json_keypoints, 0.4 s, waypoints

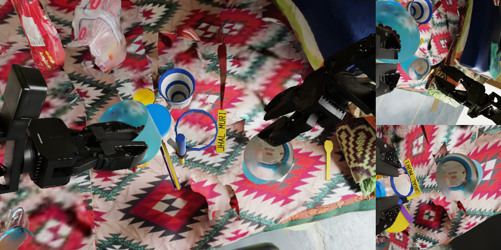R 346 -195 253, 9 46 -88, -82 54 20, 31. L 338 51 343, 10 -80 -59, -90 -33 29, 6. Camera 158 6 865, 34 -8 -94, -23 -97 0
{"right": {"points": [335.4, -250.6, 358.8, 367.5, -208.8, 248.0, 325.5, -181.3, 258.1]}, "left": {"points": [325.6, 146.9, 414.3, 326.2, 46.6, 347.2, 350.0, 55.2, 339.7]}}

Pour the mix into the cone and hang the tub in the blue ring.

{"right": {"points": [329.5, -261.7, 362.3, 362.7, -228.7, 248.8, 323.9, -196.1, 258.7]}, "left": {"points": [333.5, 130.0, 416.9, 344.3, 29.8, 350.9, 361.4, 38.0, 344.4]}}
